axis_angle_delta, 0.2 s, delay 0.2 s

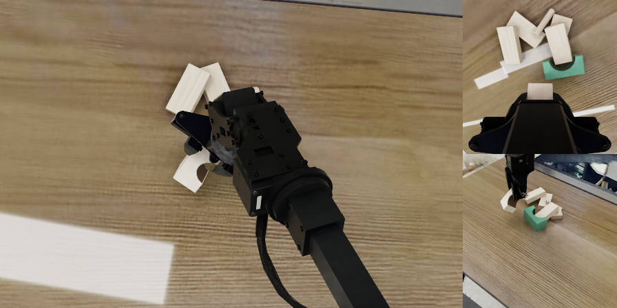R 304 88 86, 12 6 -99, -54 -83 -12, 28. Camera 150 199 725, 23 -20 -95, -4 -98 19

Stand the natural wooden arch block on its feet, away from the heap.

position: -3.2 1.3 -0.1; rotation: -0.46 -0.81 0.36 16.7; gripper: 1.6
